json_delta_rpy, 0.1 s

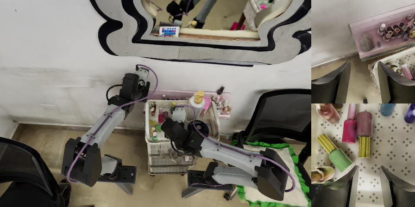R 211 -29 215, 79 18 -58, 17 -98 -8, 34. L 363 125 290, 82 -25 -52, -30 -95 -1, 43. Camera -158 41 1016, 53 1 -85, 6 -100 2

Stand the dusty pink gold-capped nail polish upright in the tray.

{"right": {"position": {"x": -0.3, "y": 0.4, "z": -0.1}, "grip": 0.38}, "left": {"rotation": {"roll": -0.1, "pitch": 0.0, "yaw": 0.1}}}
